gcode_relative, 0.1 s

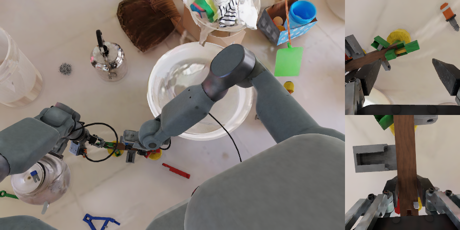R 355 111 107, 13 22 -97, 86 -51 0, 28. L 441 256 180, -7 -15 -99, 78 60 -15, 79. Camera 110 68 1198, 28 -14 -95, -44 -90 0

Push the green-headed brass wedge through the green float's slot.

T1 G91 G1 X0.0 Y0.0 Z0.0 A0.0 B0.0 C0.0 S0.0
T2 G91 G1 X-0.8 Y-2.5 Z-0.1 A0.4 B0.6 C4.2 S85.1
